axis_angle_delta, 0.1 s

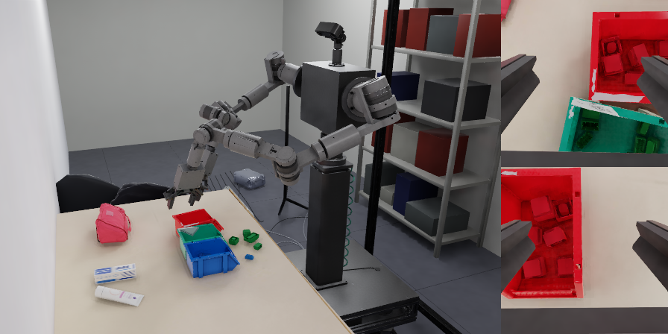R 577 -8 142, 43 9 -90, 16 -99 -2, 74. L 647 98 161, 17 -42 -89, -97 -20 -9, 74. Camera 932 1681 896, -32 -88 -34, -94 34 0

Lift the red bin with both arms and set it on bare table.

right position: 0.0 0.0 0.0
left position: 0.4 -0.3 0.2; rotation: -0.17 -0.72 -0.67 1.1
